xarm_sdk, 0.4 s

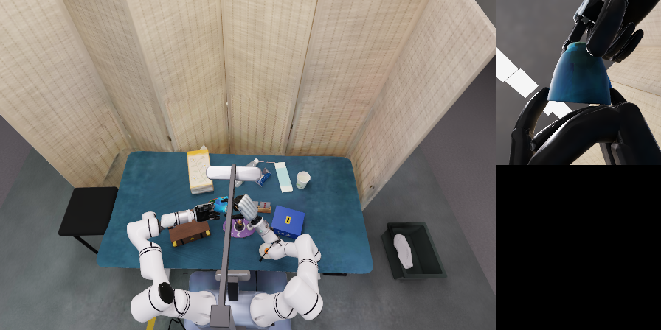R 391 49 303, -17 98 -12, 43 19 88, 71, tips -28 90 128, -41 145 140, -43 79 93, -54 79 74, -68 84 61. L 413 77 289, 26 -53 81, 49 -65 -58, 60, tips 35 83 128, 53 137 138, 49 78 87, 63 78 74, 72 83 55. Camera -123 -33 1402, 56 -2 -83, 0 -100 2
right.set_servo_cartesian([391.1, 48.9, 303.0, 98.1, -27.1, -173.7])
right.set_gripper_position(589)
right.move_thumb(-28.2, 89.6, 127.8)
right.move_index(-40.5, 145.2, 140.1)
right.move_middle(-42.9, 79.4, 92.6)
right.move_ring(-54.4, 79.1, 74.4)
right.move_little(-68.3, 84.1, 61.3)
left.set_servo_cartesian([413.1, 77.5, 289.0, -35.9, 5.1, -146.5])
left.set_gripper_position(515)
left.move_thumb(35.4, 82.9, 128.1)
left.move_index(53.0, 137.3, 138.0)
left.move_middle(49.4, 78.0, 86.6)
left.move_ring(63.1, 78.0, 73.7)
left.move_little(72.1, 83.5, 54.6)

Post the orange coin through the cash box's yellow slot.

right.set_servo_cartesian([374.0, 16.2, 307.2, 98.9, -29.3, -174.3])
right.set_gripper_position(562)
right.move_thumb(-28.0, 90.2, 127.2)
right.move_index(-40.6, 144.4, 140.1)
right.move_middle(-42.8, 79.4, 92.5)
right.move_ring(-54.3, 79.1, 74.3)
left.set_servo_cartesian([413.1, 77.5, 289.0, -35.9, 5.1, -146.6])
left.set_gripper_position(416)
left.move_thumb(35.5, 82.8, 128.1)
